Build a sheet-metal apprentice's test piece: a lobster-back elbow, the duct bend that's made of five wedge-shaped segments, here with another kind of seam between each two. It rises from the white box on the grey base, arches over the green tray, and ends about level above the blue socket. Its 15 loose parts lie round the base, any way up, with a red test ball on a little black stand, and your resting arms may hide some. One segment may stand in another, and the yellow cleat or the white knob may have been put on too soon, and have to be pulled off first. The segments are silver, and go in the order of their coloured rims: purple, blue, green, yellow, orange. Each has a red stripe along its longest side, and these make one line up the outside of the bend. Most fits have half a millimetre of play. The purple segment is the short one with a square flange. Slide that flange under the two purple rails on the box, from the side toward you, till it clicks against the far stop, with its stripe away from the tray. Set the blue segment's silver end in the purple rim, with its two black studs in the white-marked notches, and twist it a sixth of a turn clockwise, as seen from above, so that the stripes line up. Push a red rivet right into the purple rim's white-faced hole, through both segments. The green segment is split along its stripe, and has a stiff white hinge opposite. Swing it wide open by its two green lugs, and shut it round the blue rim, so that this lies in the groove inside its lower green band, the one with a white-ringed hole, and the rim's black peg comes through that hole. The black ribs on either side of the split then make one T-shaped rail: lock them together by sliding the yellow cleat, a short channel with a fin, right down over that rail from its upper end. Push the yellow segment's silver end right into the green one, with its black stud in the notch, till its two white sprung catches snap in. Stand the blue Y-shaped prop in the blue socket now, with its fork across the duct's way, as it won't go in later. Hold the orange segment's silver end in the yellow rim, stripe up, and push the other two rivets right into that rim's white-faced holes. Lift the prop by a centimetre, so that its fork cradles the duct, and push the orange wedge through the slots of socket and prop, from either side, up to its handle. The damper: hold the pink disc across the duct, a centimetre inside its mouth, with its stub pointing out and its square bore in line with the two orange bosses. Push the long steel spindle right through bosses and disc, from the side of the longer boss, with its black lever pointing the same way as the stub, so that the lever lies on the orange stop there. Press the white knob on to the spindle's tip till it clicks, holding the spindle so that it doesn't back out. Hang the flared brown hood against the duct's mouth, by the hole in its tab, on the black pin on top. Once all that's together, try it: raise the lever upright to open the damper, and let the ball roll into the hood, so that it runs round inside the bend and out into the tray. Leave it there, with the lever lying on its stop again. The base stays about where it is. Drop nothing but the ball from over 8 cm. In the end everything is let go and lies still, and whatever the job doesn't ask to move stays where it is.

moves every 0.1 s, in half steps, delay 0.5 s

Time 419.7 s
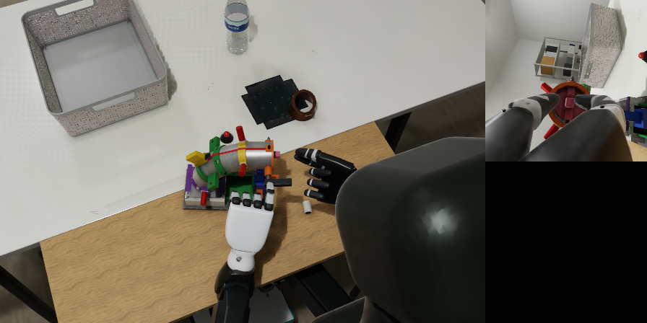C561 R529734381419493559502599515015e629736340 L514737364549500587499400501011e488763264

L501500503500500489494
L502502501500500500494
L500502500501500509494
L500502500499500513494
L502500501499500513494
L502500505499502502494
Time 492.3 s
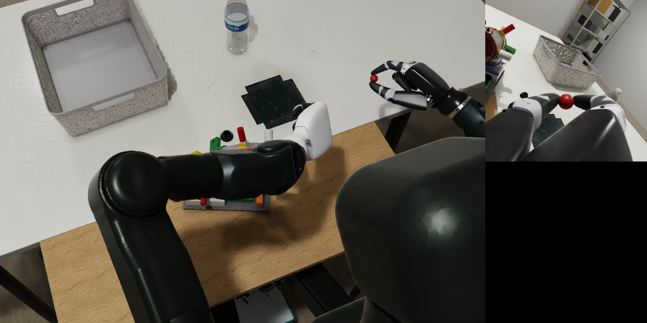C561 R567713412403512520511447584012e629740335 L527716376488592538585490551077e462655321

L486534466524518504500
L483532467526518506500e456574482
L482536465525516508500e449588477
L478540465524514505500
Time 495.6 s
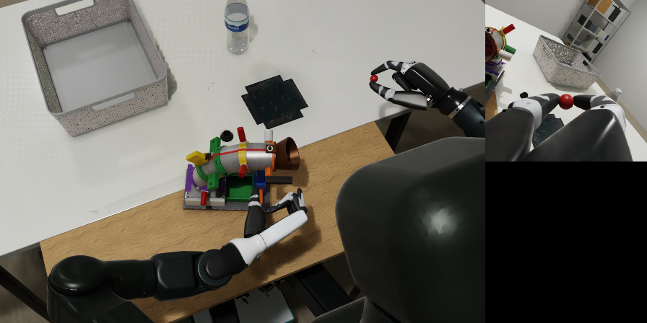C561 R567713412403512520511447584012e629740335 L519736361507532594600499493074e435706302

L502498505
hold
hold
hold
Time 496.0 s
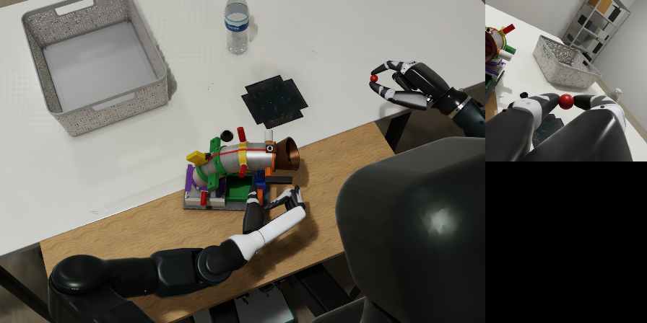C561 R567713412403512520511447584012e629740335 L518737363505533594600500494074e436706302

L506500502
L510496506
L508496506
L505496504
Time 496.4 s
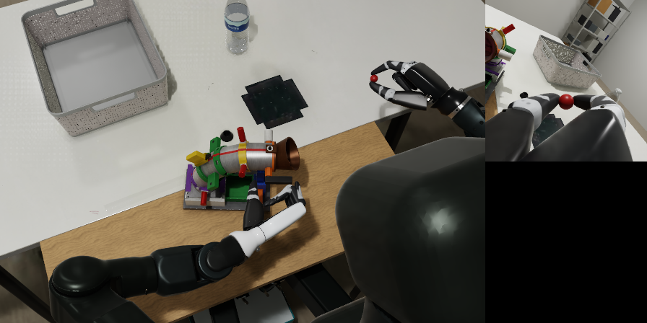C561 R567713412403512520511447584012e629740335 L518736365505532595600500495074e436707302

hold
hold
hold
hold
L500498500500500500460
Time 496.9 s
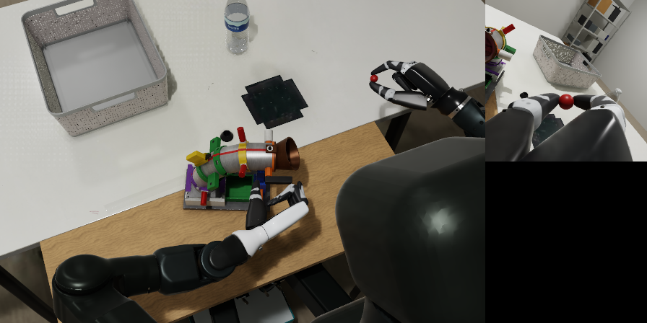C561 R567713412403512520511447584012e629740335 L519736365505533594600500495074e437708303

L500500500500500500460
L500500500500500500460
L500500500500500500460
L500500500500500500460
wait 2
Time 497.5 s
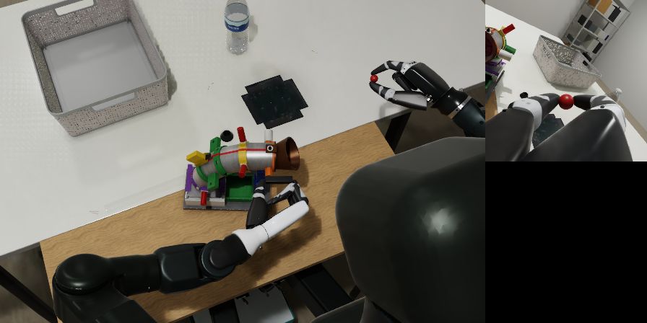C561 R567713412403512520511447584012e629740335 L519736365505533594600500495054e437707303

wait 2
L498498499500502485490
L496494498500502470490
L494496498498502462490
L494496500498502462490e499572450
L494498500498502462490e503582445
L493498497497500460490
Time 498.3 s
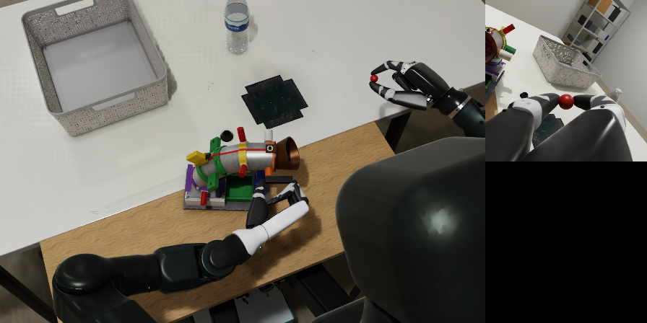C561 R567713412403512520511447584012e629740335 L519736365506533594600497494054e437709302

L493502497497498460490
L494500498498500462490e523570455
L494500498498502462490e532584444
L494500500497500460490
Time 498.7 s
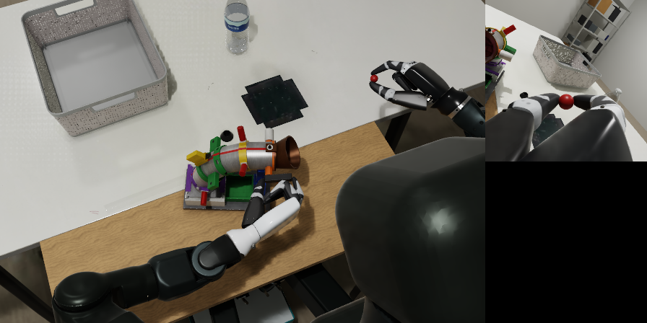C561 R567713412403512520511447584012e629740335 L519734365517531594596472492054e436718296

L494502498495500459490
L494504498497500460490e559580446
R481506477500490496493 L494504498497500464490e559570451
R463514454498478488493 L494504498497500466490
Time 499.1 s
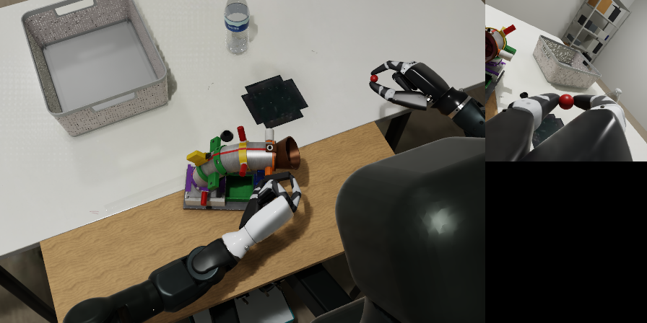C561 R567713412403512520511447584012e629740335 L518733365524527593587452491054e439728289

R457516448499476487493 L496504498498500473490
R460512451499478487493 L496506498497500475490
R457510448499476487493 L496504498498500473490
R458512450499476487493 L496504498497500475490e552536474
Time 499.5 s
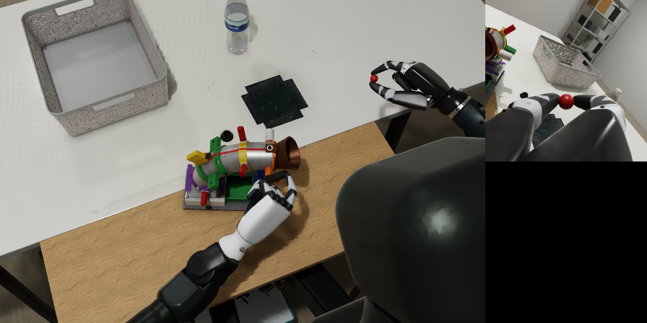C561 R567713412403512520510447584012e629740335 L517732365532521592572431490054e447742280

R458508450500476489493 L496504498497500475490e556536475
R457508448501476487493 L496502500499500471490
R458508450501476487493 L496504500498500473490
R456508449500476489493 L498504499497502475490
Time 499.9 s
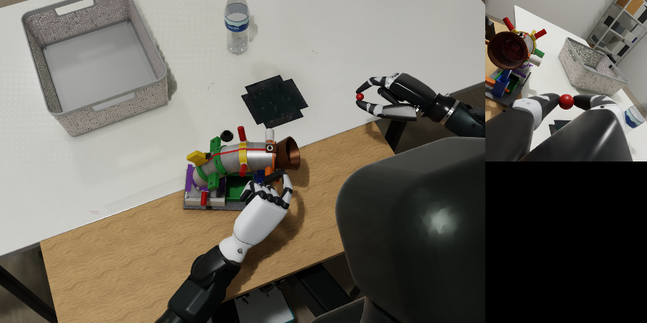C561 R557718401403523502489449585012e629739336 L516732365537514592556418491054e457750274

R457508452498476488493 L496504498499502476490e560526479
R459506453498478488493 L498504499498500478490e568528476
R474500474500486494493 L497504501498498484490
R475502483502492496493e499488513 L498504499499500487490
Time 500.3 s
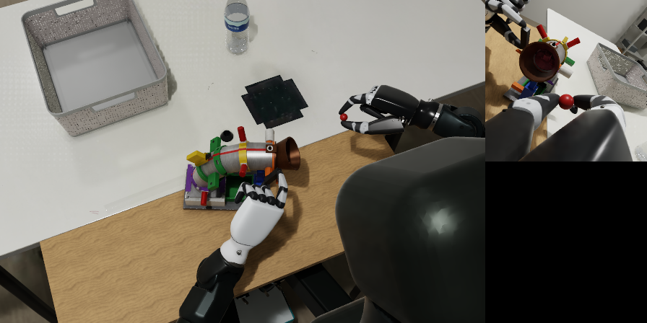C561 R550721392405530488474451583012e629738337 L515732365539509592542410491054e465755271

R473510487499492497493e498492510 L501504498499502487490e544512488
R476512486500492496493 L498504499498500488490e552514484
R480504492 L498502499498498488490
R481504492501496498493 L498502499499500491490
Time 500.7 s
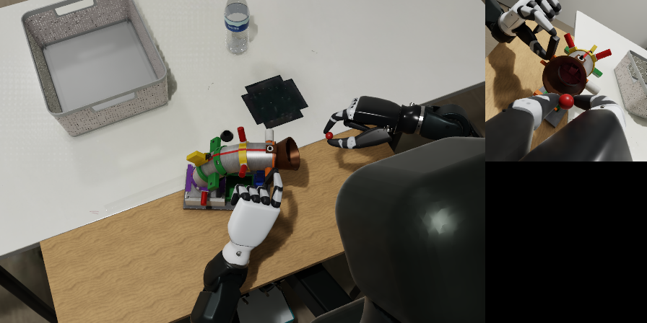C561 R543723383412538473457455578012e627737341 L514732365540503591527404491054e474759268

R483506495 L499504497499500493490
R484504496500496500493 L499504497499500493490e538506492
R485506494 L499502497499500493490e542506491
R487504495500498500493 L498502499499500493490
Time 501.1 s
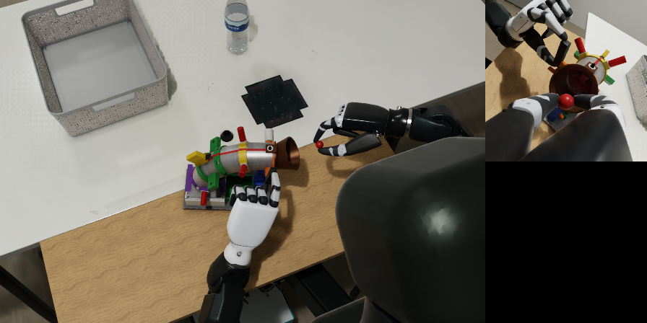C561 R538726380414541468452457576012e625736342 L514732365541500591519402491054e481761267

R493502497e502494505 L496504498499500482490
Re506490507 L496504500500502470490
L498504499498500478490
R501496503 L500504500499500493490
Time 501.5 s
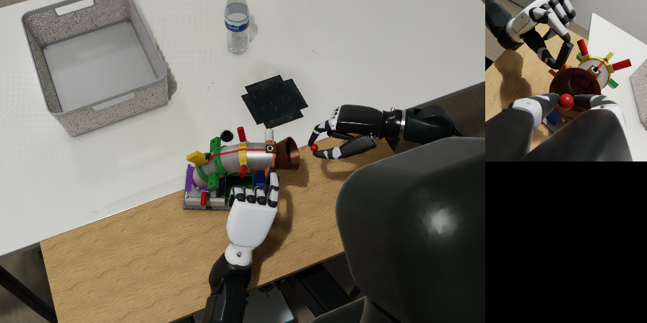C561 R536727378415541467450457575012e624736343 L513732365542499591516402492054e484762266

R499496502
hold
hold
hold
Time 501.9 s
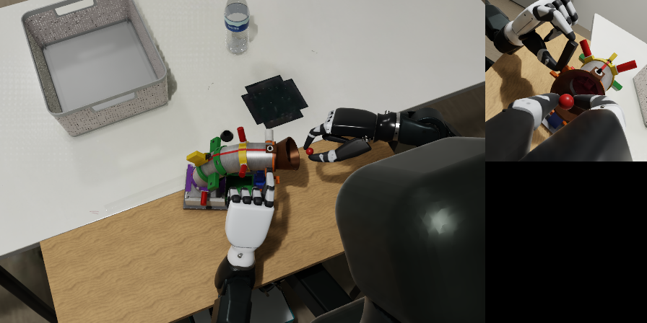C561 R534728378416541466449458575012e623736343 L513732365542493591501400492054e490762266

hold
hold
hold
R496504500
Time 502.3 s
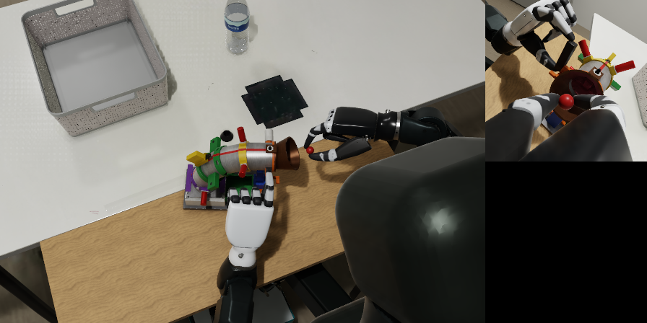C561 R534727378415541466449457575012e624736343 L513732365542493591501400492054e491762266

R492508503
R490512504501498498493
R490510504
R488510504
R488512502
R487514501
R488512502
R488512502
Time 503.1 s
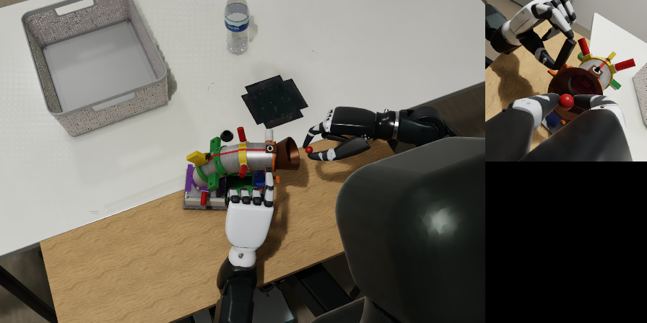C561 R533728379416541465449458575012e623736344 L513732365542493591501400492054e491762266

R488512504
R486514503
R487512501501498498493
R488512502
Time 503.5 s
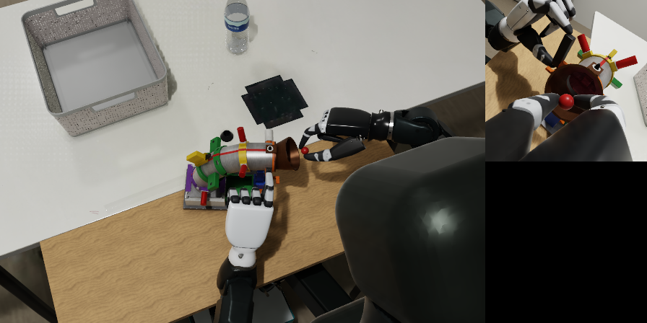C561 R531731379416542465448458574012e621736344 L513732365542493591501400492054e491762266

R488512502
R488514502
R487514501
R491508501
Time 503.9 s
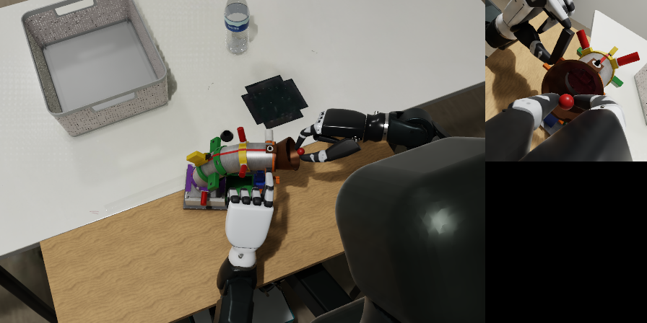C561 R530733380416542465448458574012e620737344 L513732365542493591501400492054e491762266

R496504500
hold
hold
R494504500
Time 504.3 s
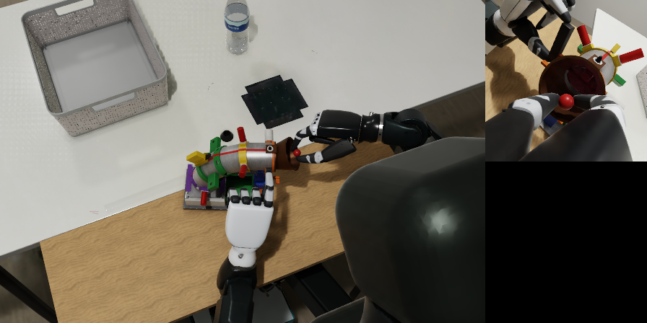C561 R528735380417543465447458574012e618738344 L513732365542493591501400492054e491762266

R492506499
R492504499
R496502498
hold
hold
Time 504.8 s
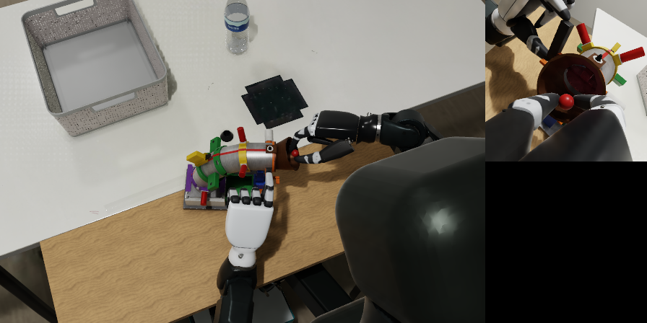C561 R527735380417542465447458574012e617738344 L513732365542493591501400492054e491762266

R500502500501500498520
R498502499500500500520
R498502499500500500514
R500500500500500500505
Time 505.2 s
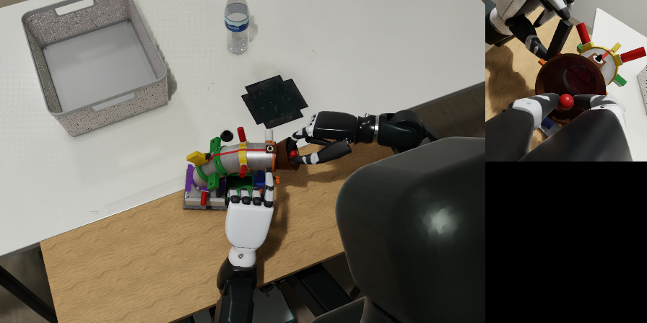C561 R526736380417542465447458574012e617738344 L513732365542493591501400492054e491762266

hold
hold
hold
hold
hold
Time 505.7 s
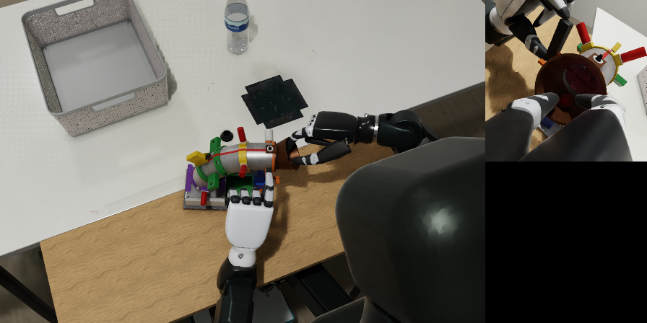C561 R526736380417543465447458574017e617738344 L513732365542493591501400492054e491762266

hold
hold
hold
hold
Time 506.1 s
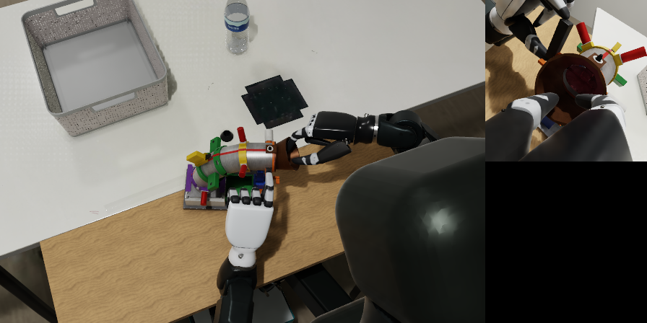C561 R526736380417543465447458574017e616738344 L513732365542493591501400492054e491762266

hold
hold
hold
hold
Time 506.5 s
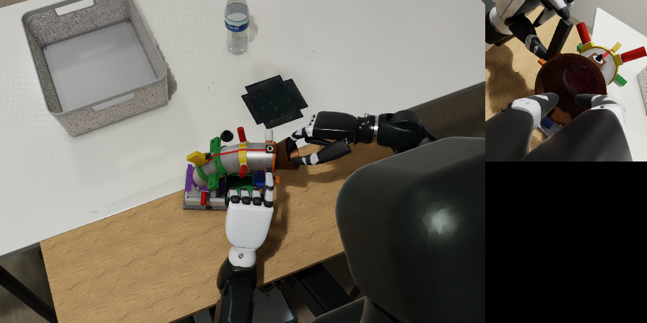C561 R526736380417543465447458574017e616738344 L513732365542493591501400492054e491762266

hold
hold
hold
hold
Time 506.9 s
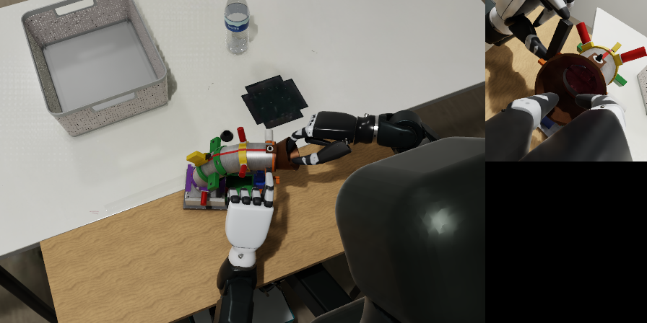C561 R526736380417543465447458574017e616738344 L513732365542493591501400492054e491762266

hold
R527488498 L503498499500500511490
R555476499 L506498500502498522490
R568470504500504500500 L504494500503498525490
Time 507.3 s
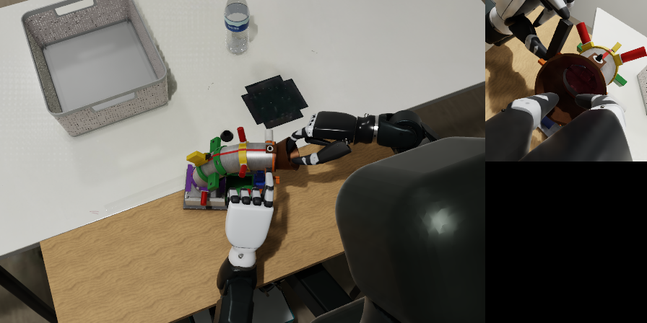C561 R526736380417543465447458574017e617738344 L513732365542493591501400492054e491762266

R573492511500518504500 L504494500501498529490
R575506513500530511500 L506494500502498533490
R578522515495538513500 L506494500504498538490e475496503
R580530511493538512500 L506494500504498538490e475496503
R580530511495536513500 L504494500503498536490
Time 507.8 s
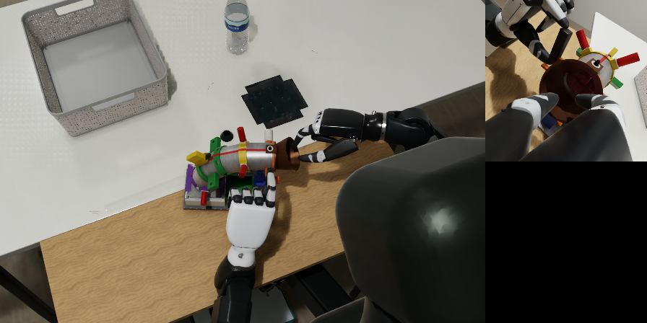C561 R531732380416541465448457574017e620738343 L513732365541496591509401492054e489762266

R578530510495536513500 L504494500503498536490
R577528512494538515500 L505494498504498538490
R575526511493538517500 L504494500504498538490
R572528510493536517500 L504494500504498538490
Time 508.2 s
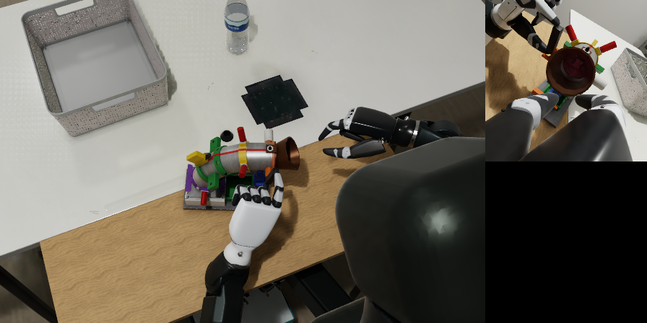C561 R544730383407533482467452581017e630740334 L515732365540505592532406491054e484762266

R572528510493536517500 L504492500504498538490
R572526510493536517500 L504492500505498536490
R572524510493538517500 L504492500505498536490
R569522511494536515500 L504492500505498536490
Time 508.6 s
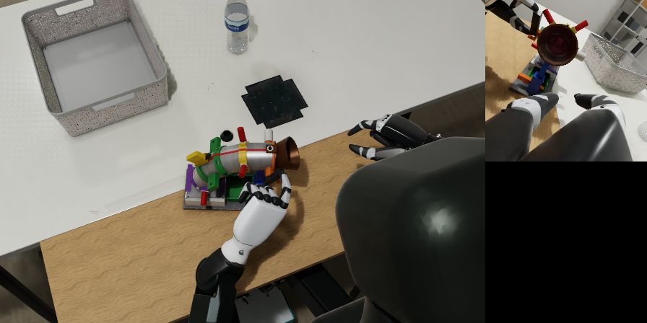C561 R559732387403523505493451587017e636745319 L516732365536514592554416492054e478761266

R561520510496532516500 L504492500504500532490
R545518507495524511500 L503490499504500523490e449474520
R534516506496520509500 L503490499505500519490e446472521
R532512507497518507500 L503494499505500519490
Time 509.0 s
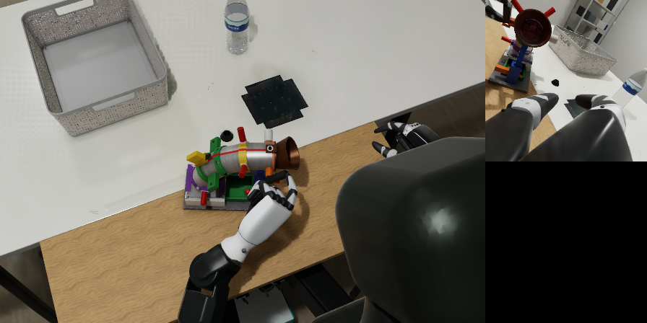C561 R573735390405512529520453586017e637750306 L517733365530522593574433493054e470758268

R530510506497516507500 L503492499504500517490
R526510504498514506500 L502490501504500512490e464476520
R522508505498512506500 L502492501504500510490e459472520
R520508504498510504500 L501492498504502510490
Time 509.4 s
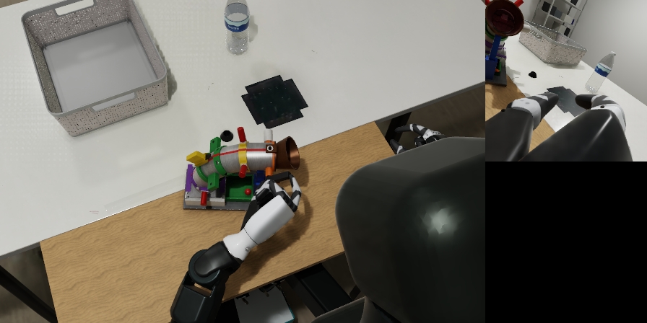C561 R583737392411504546540457581017e634753297 L518734365524527593585448494054e464755270

R514506503498506504500 L501490498503502508490
R508504501 L503492499503500519490
R504502500 L504494500503498529490e455456536
R504502500 L506494500505498536490e447444545
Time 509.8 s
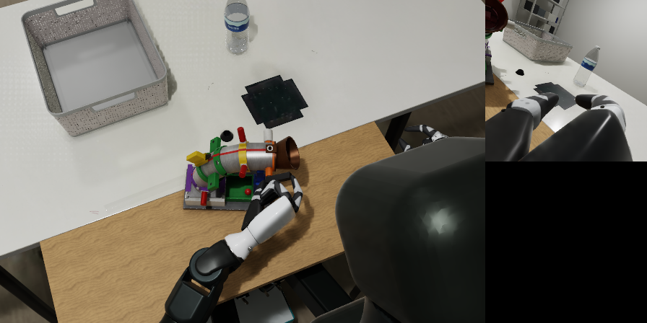C561 R588738394416501554549459577017e632755294 L519734365520529594590457494054e458752273

R504502502 L504494500505500541490
L504492500506500539490
L506490500506500537490
L504488500506502522490e474454537
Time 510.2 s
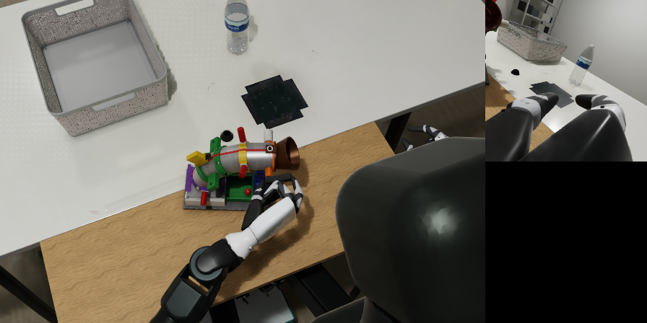C561 R589738394417499556552460576017e632756293 L519735365516531594595468495054e452747277

L504488500504502506490e479464524
L502488501
L502486501
L503488499
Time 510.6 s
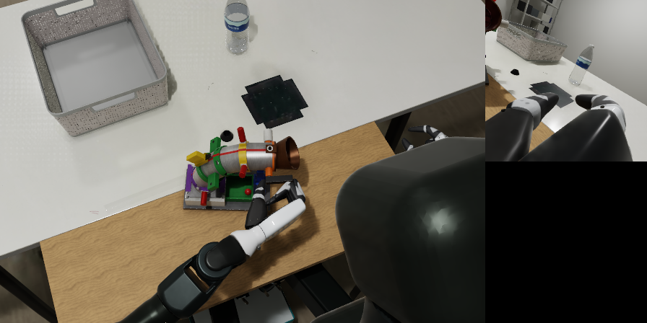C561 R589738394417499556552460576017e631756293 L519736365507534594600491496054e446740283

L503488499
L503490499
L503492499
L503492499
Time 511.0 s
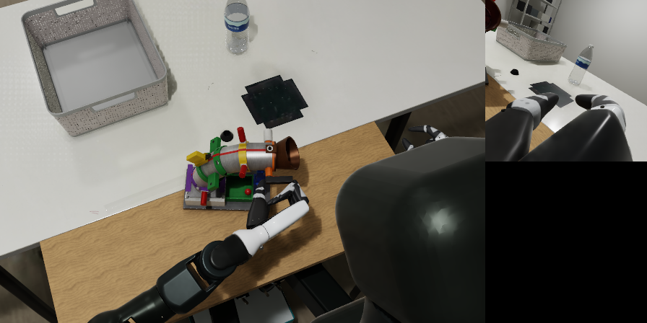C561 R589738394417499556552460576017e631756293 L519736365504534594600499496054e444735287

L504494500
L503494499
hold
hold
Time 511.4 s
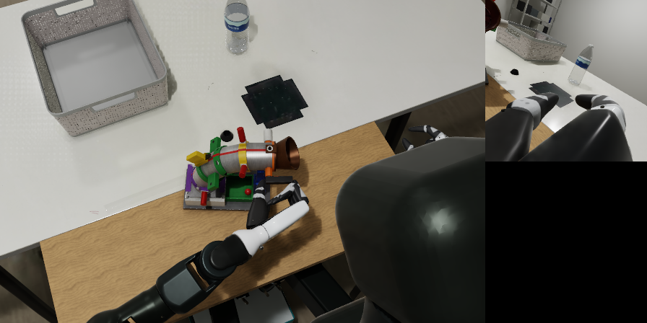C561 R589738394417499556552460576017e631756293 L519736365505533594600499496054e443735287

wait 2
L500500500500500500522
L500500500500500500522
L500500500500500500518
L499506502499500502506
L497508501
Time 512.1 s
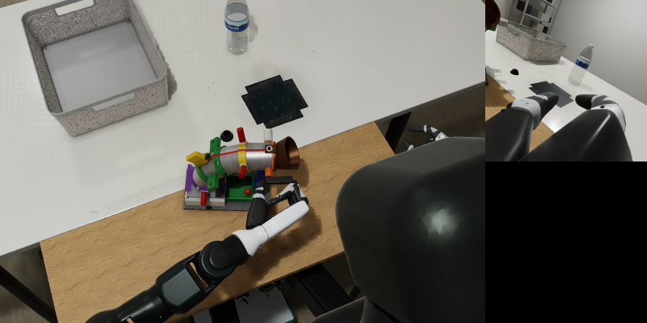C561 R589738394417499556552460576018e631756293 L519736365505533594600499495054e443735287

L497508501
L497506501
L499504502
hold
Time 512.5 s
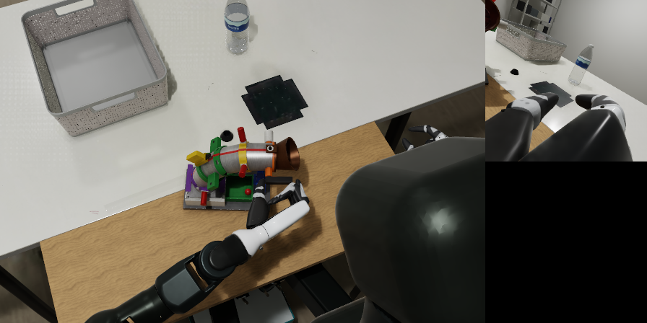C561 R589738394417499557552460576018e631756293 L520734365506532595600498495061e443734287

hold
hold
hold
L498502469
L495502439
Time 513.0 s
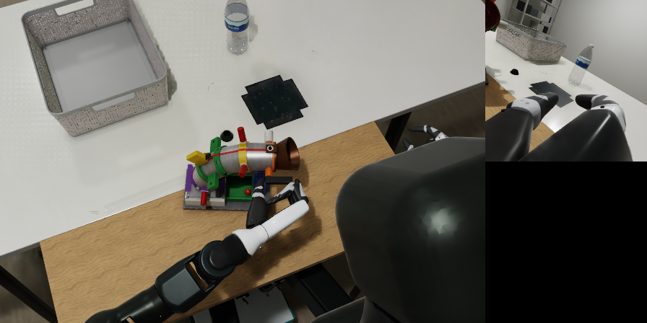C561 R589738394417499557552460576018e631756293 L519735365505532595600498495061e442735286

L496504442e470486477
L470512453495490491500e463484463
L448508457496484483500
L457506467498488488500
L452516469495486487500e470490453
L439510470495480481500e466488445
L447510472496484483500
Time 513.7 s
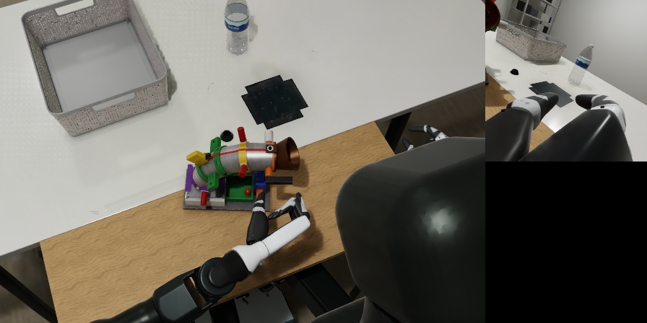C561 R589738394417499557552460576018e631756293 L519735357505532595600497496061e440735282

L443516470494484482500
L436514467496480479500
L444512473496482483500
L443516470493482484500e486494440
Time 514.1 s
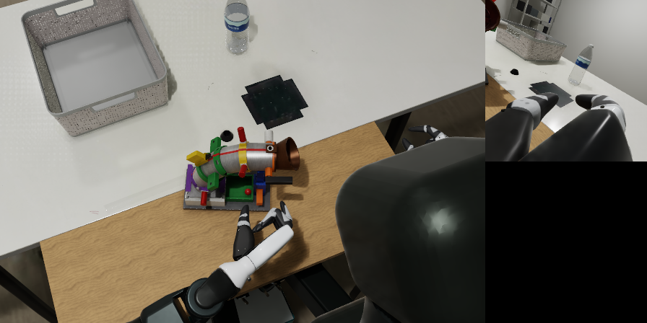C561 R589738394418499557552460576018e631756293 L510735351499532595599486506061e435734273

L436510467496480479500
L444510473496482483500
L443516470493482484500
L436512467494480478500
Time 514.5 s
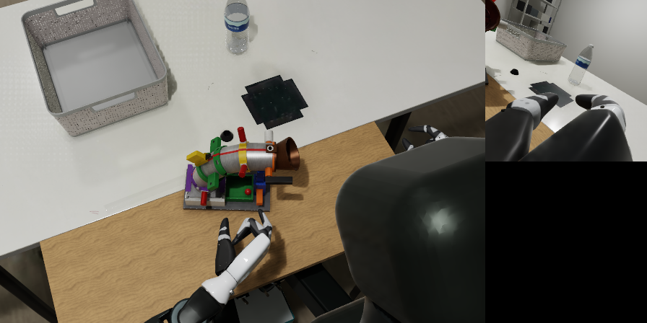C561 R589738394418499557552460576018e631756293 L499736346493534594595474516061e431733262

L444512473494482482500e507504431
L442514472493482484500e514508428
L445514471495482481500
L448514470497482481500
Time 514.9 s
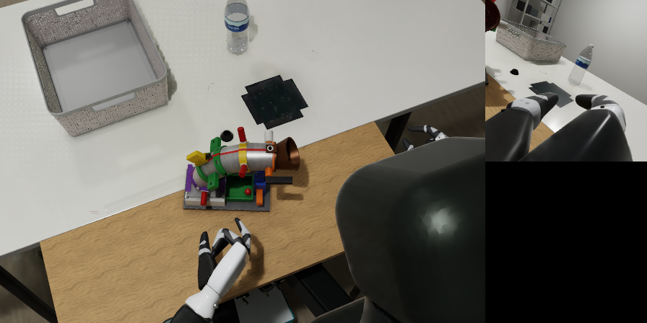C561 R589738394418499557552460576018e631756293 L488737340486537592588463528061e429732249

L469512481496490490500
L474510485495492491500e523514455
L473504487497492492500e528520453
L470508483497488490500
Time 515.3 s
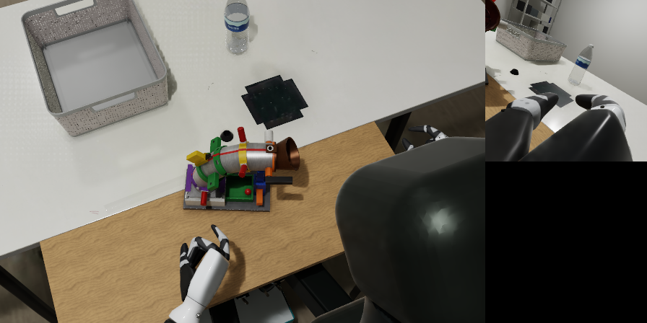C561 R589738394418499557552460576018e631756293 L477738336481540589579452539061e430732239

L478510485497492490500
L483506489499494493500
L484504491498494495500e527518470
L484504491498494495500e534522469
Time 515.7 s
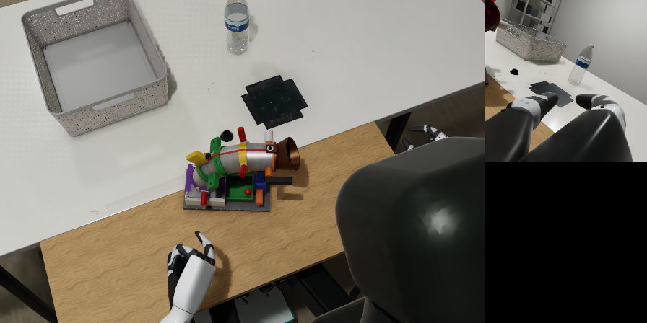C561 R590738394418499557552460576018e631756293 L471739333478542588574449544061e431732232

L485504489499494493500
L487506490499496493500
L493504495e517510485
Le517512490
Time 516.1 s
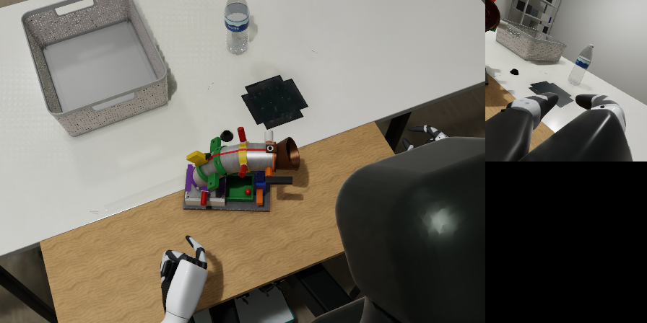C561 R590738394418499557552460576018e631756293 L468740331476544586570446547061e434734227

hold
hold
hold
hold
